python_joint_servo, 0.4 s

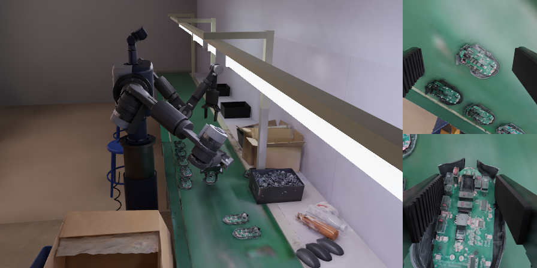R joints -32 47 -4 -100 92 28 -41, 368 -113 69, 9 72 -69, 99 -14 -1, 46. L joints -130 -106 88 -104 22 146 -31, 449 407 198, -6 -2 -100, 65 -76 -2, 74. Camera 83 -1769 904, 13 93 -34, 99 -14 0
right.servo_j([-0.556, 0.815, -0.064, -1.749, 1.609, 0.496, -0.713])
right.gripper.move(0.046)
left.servo_j([-2.273, -1.846, 1.532, -1.812, 0.379, 2.552, -0.548])
left.gripper.move(0.074)

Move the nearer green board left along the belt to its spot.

right.servo_j([-0.509, 0.930, 0.001, -1.621, 1.845, 0.711, -1.016])
right.gripper.move(0.040)
